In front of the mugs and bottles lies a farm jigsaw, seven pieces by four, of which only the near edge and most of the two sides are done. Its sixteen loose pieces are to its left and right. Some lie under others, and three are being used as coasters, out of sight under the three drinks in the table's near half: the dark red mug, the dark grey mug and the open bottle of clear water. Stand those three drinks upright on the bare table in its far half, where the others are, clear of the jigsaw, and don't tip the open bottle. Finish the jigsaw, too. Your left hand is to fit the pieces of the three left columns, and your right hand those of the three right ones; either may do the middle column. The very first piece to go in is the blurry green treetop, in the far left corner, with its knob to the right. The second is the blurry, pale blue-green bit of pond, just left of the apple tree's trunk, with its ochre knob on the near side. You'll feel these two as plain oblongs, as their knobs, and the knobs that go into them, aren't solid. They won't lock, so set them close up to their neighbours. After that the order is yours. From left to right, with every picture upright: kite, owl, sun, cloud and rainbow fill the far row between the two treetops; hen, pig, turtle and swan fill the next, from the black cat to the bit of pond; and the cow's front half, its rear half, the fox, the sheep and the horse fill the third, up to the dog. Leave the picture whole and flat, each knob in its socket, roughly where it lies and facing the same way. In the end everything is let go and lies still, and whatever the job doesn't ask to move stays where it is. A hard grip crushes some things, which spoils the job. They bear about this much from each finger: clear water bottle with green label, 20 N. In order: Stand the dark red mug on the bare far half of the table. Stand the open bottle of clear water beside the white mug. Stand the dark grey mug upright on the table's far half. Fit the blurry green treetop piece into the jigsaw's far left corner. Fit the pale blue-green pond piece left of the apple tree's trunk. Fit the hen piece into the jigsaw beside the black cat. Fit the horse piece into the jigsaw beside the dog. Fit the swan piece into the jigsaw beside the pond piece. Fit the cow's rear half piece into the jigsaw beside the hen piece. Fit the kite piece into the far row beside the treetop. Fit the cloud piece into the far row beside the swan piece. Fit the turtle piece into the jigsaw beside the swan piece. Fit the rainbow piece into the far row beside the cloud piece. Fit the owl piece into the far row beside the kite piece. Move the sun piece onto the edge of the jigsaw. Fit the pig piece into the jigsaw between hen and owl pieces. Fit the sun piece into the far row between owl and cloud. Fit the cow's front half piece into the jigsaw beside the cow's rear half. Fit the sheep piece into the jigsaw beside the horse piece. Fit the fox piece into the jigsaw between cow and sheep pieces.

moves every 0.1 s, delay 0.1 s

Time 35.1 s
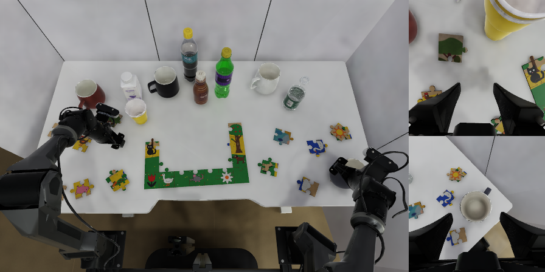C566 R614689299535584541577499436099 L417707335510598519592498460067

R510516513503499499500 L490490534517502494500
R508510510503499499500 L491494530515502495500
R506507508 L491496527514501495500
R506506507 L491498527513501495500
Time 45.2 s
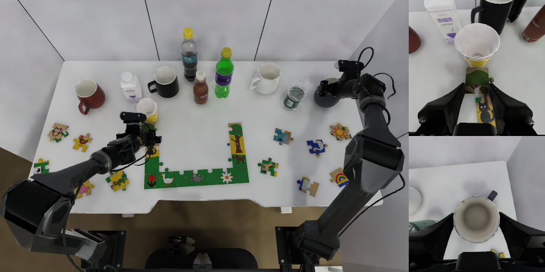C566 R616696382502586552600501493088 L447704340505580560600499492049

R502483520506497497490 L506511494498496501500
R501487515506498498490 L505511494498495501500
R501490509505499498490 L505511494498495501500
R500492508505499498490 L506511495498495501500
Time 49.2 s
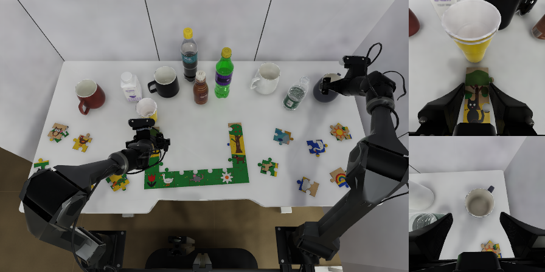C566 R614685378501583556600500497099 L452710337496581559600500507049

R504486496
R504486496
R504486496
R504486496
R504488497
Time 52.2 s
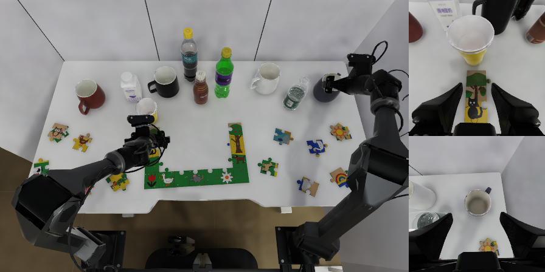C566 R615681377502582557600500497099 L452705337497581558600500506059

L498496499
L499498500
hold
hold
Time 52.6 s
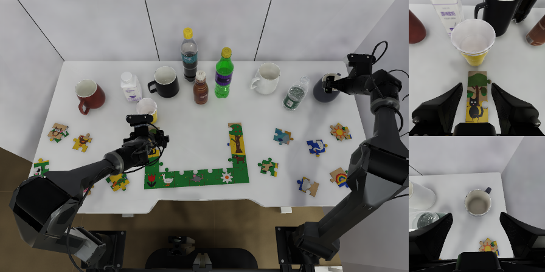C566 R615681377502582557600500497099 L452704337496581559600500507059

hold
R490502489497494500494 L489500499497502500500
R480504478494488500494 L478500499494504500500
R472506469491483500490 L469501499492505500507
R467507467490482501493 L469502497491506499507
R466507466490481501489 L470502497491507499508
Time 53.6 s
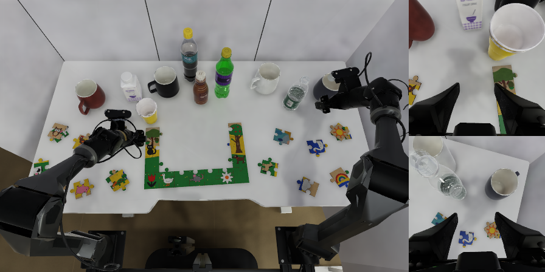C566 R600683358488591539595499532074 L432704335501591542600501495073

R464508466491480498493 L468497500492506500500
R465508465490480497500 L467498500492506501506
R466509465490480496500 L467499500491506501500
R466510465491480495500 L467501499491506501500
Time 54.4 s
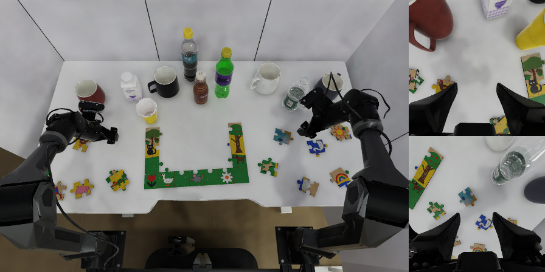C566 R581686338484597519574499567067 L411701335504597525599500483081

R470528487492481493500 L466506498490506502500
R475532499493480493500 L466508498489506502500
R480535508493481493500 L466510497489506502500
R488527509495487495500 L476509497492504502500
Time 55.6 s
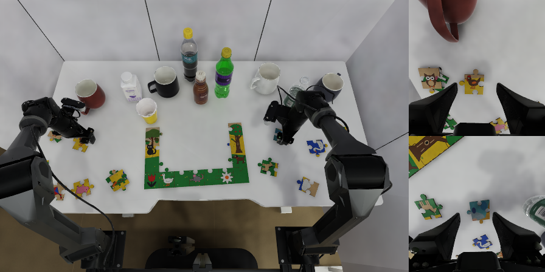C566 R568705340497600500539501592067 L391704335503600506596499471081

R496513505499494498500 L490509497496502502500
R496513505499494498500 L490509498496502502500
R496512505499494498500 L491509498496502502500
R496509504499496498500 L493508498497501501500
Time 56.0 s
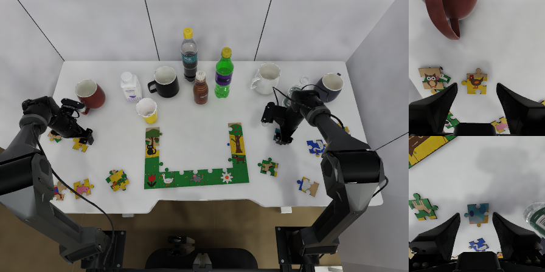C566 R567708341500600498533502594067 L389706334501600503595500469081

R496507502 L494507497
R497505501 L495506498
R497505500 L496506498
R497505500 L496506498
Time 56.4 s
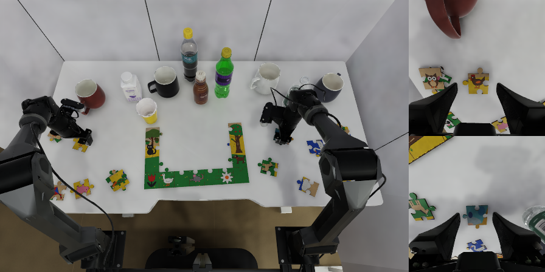C566 R567708342501600498531501595067 L388706334501600502595500469081

R497505500 L496506498
R497505500 L497505499
R498503500 L498502499
hold
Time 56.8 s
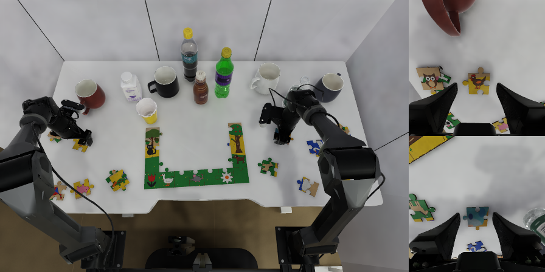C566 R566709342501600498530502595067 L388707334501600501595499469081

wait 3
R500503500 L499503500
R500506500501500500500 L499506500
R500508500 L499509500
R500509500 L499511499
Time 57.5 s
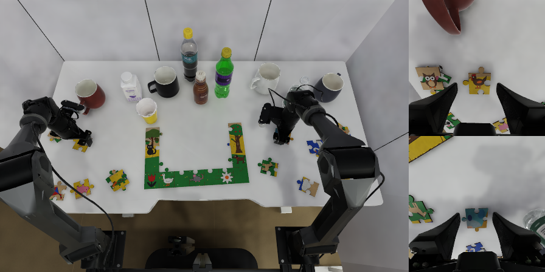C566 R566710343501600499530500595067 L387708334501600500595499469081

R500509500501499500500 L499512499
R500507499 L500510499
R500504499 L500507499
R500502499 L500505498
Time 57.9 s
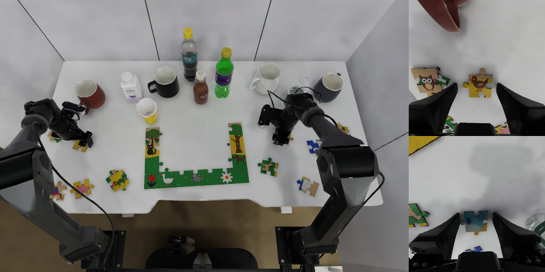C566 R566712343501600500530499595067 L387710334501600500595499469081

R500502499 L501504498
R500502499 L501503498
R500502499 L501503499
R500502499 L501502499
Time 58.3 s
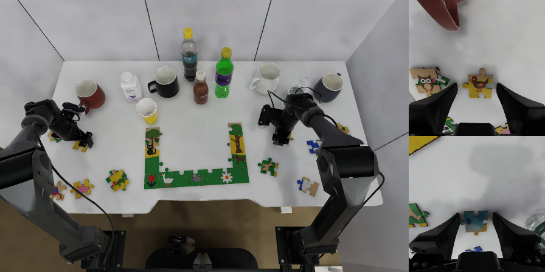C566 R566712343501600500530499595067 L387711333501600500595499469081

R500502499
R500502499
R500502499
R500501499
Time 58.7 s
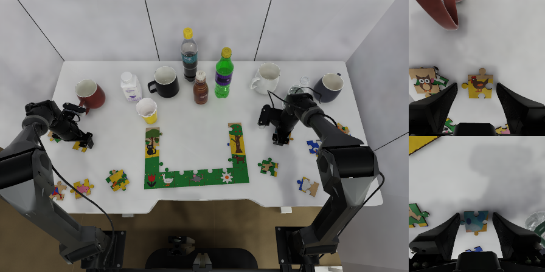C566 R566712343501600500530499595067 L387711333501600500595499469081

hold
R500501499500500500475 L500500500500500500476
R500501499500500499475 L500500500500500500476
R501501500500500500487 L500500500500500500488
R501501500500501500495 L500500500500500500494
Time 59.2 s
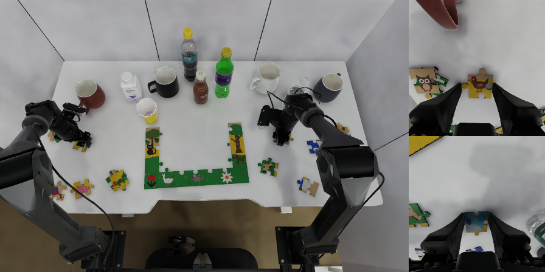C566 R566712342501600500529500596048 L387711333501600500595499469063

R501501500500500500495 L500500500500500500494
R501501500500501500495 L500500500500500500494
R501501500500501500505 L500500500500500500504
hold
R501489500 L500488500
R501476500 L500475500
R501477500 L500476501
R501480501 L500481501
R501486501 L499489501
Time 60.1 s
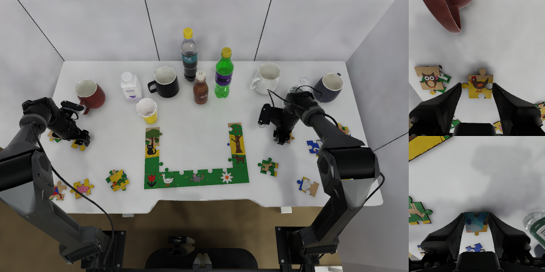C566 R566710343501600500530500596048 L387707333501600500595499469063

R501489500 L499492501
R501489500 L500492501
R501491500 L500492502
R501494501 L500493502
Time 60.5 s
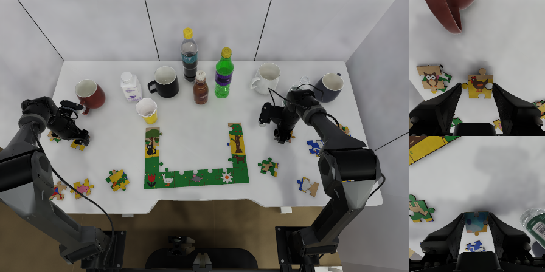C566 R566707343501600500530499595048 L387706333501600500595499469063

R500497500 L500496501
L500498500
hold
hold
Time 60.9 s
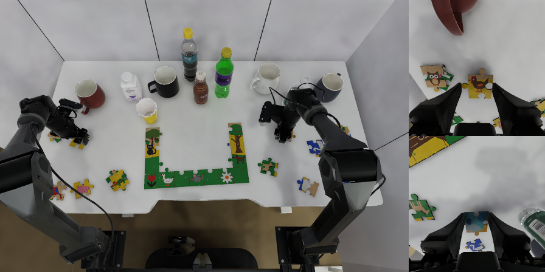C566 R566707343501600500530499595048 L387705334501600501595499469063

hold
R488500499500507500500
R476499498500515500500
R466498497500521500500
R463498497500523500500
R463498497500524500500
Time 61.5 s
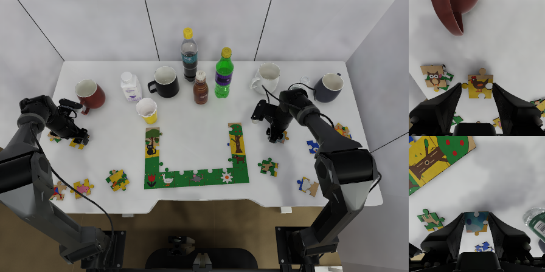C566 R559706342501600500545499589048 L387705334501600500595499469063

R464499497500524501500
R464500497499524500500
R464501497499524500500
R464502496499524500500
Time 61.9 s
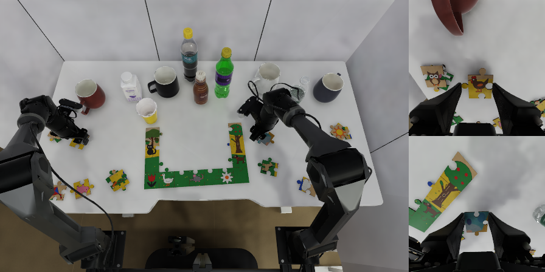C566 R545704341501600501569499572048 L387705334501600500595499469063

R464503496499524500500
R464503496499524500500
R464504496499524500500
R464505496499524500500
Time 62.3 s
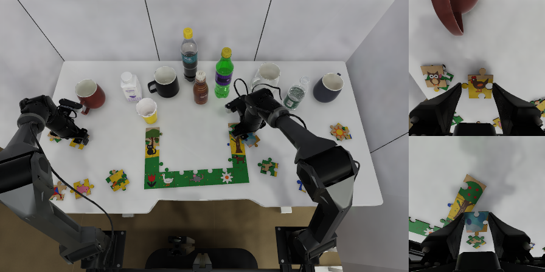C566 R533704340501600501586499551048 L387705334501600501595499469063

R465506496499522500500
R475506497499516500500
R480508497499514500500
R482510498499513499500
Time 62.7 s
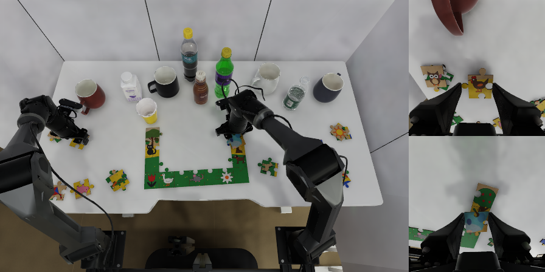C566 R524704339500600501595499532048 L387705334501600501595499469063

R482511498499513499500
R484510498499511499500
R488510498500509499500
R491510499500508500500
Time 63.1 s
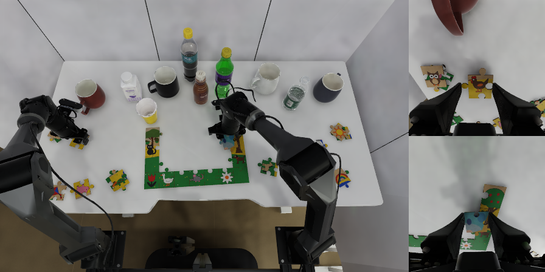C566 R519706338501600501598499519048 L387705334501600501595499469063

R492511499500508500500
R493512500500508499500
R491512500500509500500
R492510501501507500500
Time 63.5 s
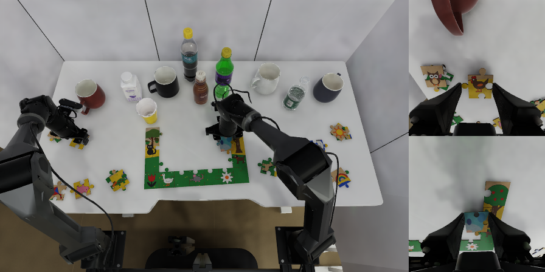C566 R518708337502600499600498510048 L387705334501600501595499469063

R494507503501504500500
R495506503
R496505503
R497505502
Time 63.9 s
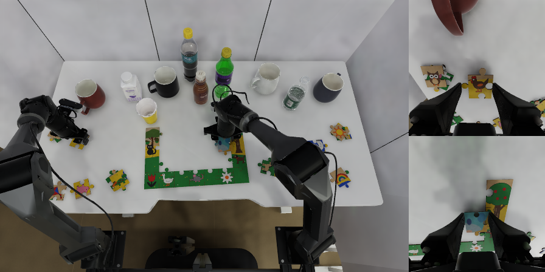C566 R517709337502600499600498506048 L387705334501600501595499469063

R497505502
R498504502
R499503502
R499501502
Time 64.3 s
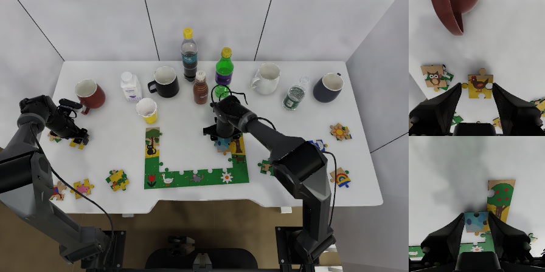C566 R516710337502600499600498506048 L387705334501600501595499469063

hold
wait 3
R500503500500499500500
R499505499500498500500
R499505499
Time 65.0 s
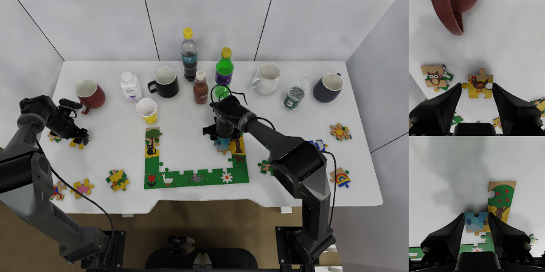C566 R516710338502600500600498506048 L387705334501600501595499469063

R500504498
R501503498
R501502498
R502502497
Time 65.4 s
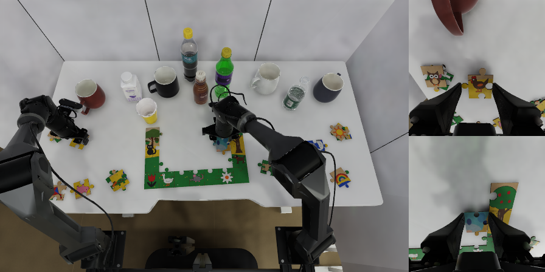C566 R516711338501600501600499507048 L387705334501600501595499469063

R501502497
R501502498
hold
hold
hold
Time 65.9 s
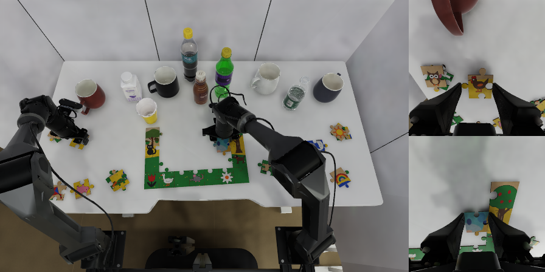C566 R516711337502600500600498507048 L387705334501600501595499469063

R500500500500500500514
R500500500500500500511
R500500500500500500506
hold
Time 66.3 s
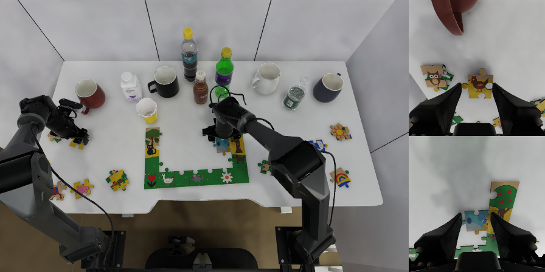C566 R516711337502600500600498507059 L387705334501600501595499469063

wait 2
R500499500
R500498500
R500486500
R500475500
R500477500
R500481500
R500488500
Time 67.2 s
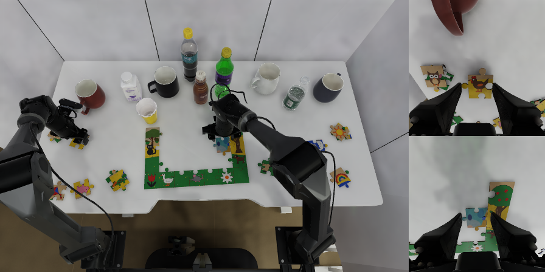C566 R516707338502600500600498508059 L387705334501600501595499469063

R500492500
R500492501
R499492501
R500493500
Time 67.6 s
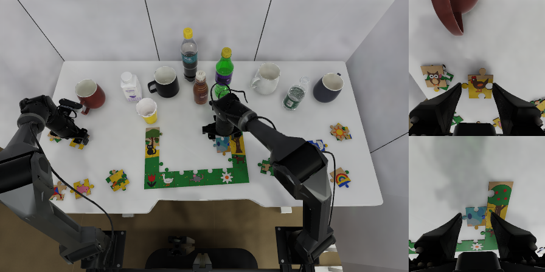C566 R516706338502600500600498508059 L387705334501600501595499469063

R500495500
R500498500
hold
hold
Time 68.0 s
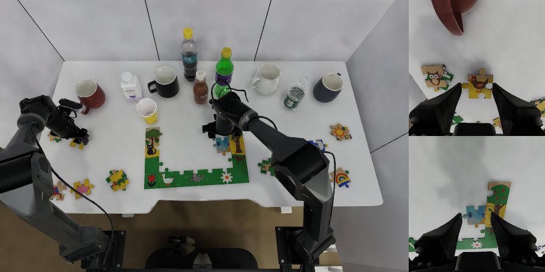C566 R516705338501600500600499508059 L387705334501600500595499469063

hold
R507500495500502500500 L514500498500498500500
R515500489500503500500 L529500497500496500500
R521501486500505500507 L541500496500494500500
R523503486500506500507 L545501496500494500500
R524503488500507501508 L544501496500494500500
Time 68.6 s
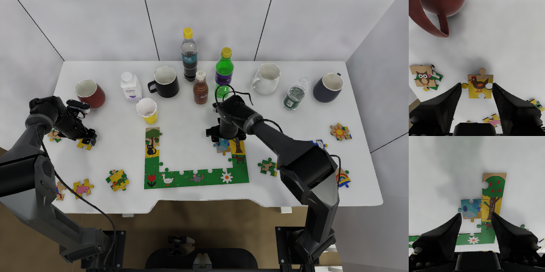C566 R521704332502600499600498506065 L398705332501600499596499473063

R524503488501507501505 L544501496500493500500
R524503487501507501506 L544501496500493500500
R523504487501508501500 L544501496501493500500
R523504487501508501506 L544501496501493500500
